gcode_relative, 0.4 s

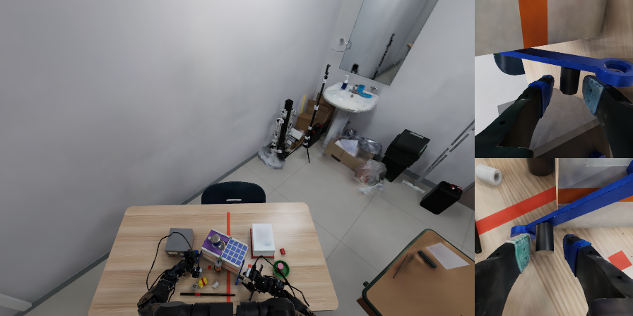R 225 -77 41, 38 74 -55, 89 -46 0, 28. L 346 173 41, 73 -47 -49, -44 22 -87, 28. Camera -86 -20 1222, 70 -3 -71, -3 -100 2

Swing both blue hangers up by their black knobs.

T1 G91 G1 X0.4 Y-1.2 Z-0.2 A0.1 B0.0 C-0.4 S26.1
T2 G91 G1 X0.2 Y0.4 Z0.2 A0.0 B0.0 C0.0 S26.2
